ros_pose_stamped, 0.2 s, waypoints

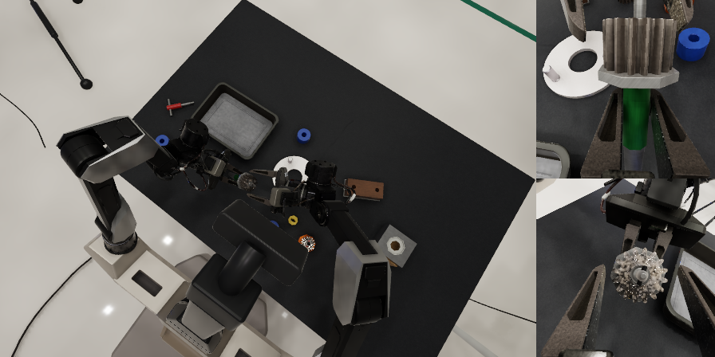R 299 96 147, -37 91 -18, 84 41 36, 59. L 297 135 104, 23 -90 -36, -97 -19 -16, 18. Camera 208 -21 855, 18 13 -98, 59 -80 0
right_pose: {position: {x: 0.2994, y: 0.0965, z: 0.1475}, orientation: {x: -0.306, y: -0.706, z: -0.450, w: 0.454}}
right_gripper: {position: 0.0587}
left_pose: {position: {x: 0.2973, y: 0.1351, z: 0.1037}, orientation: {x: 0.607, y: -0.560, z: 0.474, w: 0.306}}
left_gripper: {position: 0.0180}

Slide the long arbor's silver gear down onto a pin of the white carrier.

right_pose: {position: {x: 0.2995, y: 0.1080, z: 0.1347}, orientation: {x: -0.305, y: -0.706, z: -0.454, w: 0.450}}
right_gripper: {position: 0.0592}
left_pose: {position: {x: 0.2972, y: 0.1351, z: 0.1036}, orientation: {x: 0.607, y: -0.560, z: 0.474, w: 0.306}}
left_gripper: {position: 0.0000}
